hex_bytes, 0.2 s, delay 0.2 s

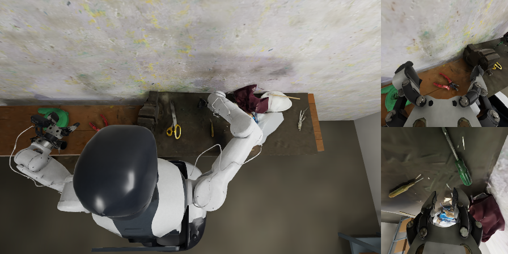R 182 1175 412, 13 98 13, 37 -17 91, 38. L -630 889 271, 36 26 90, 93 -1 -37, 120. Camera 1242, 0 97 24, 100 0 0

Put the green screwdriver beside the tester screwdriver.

80A8DA82F7CA7D2640AD3800800800800800800000
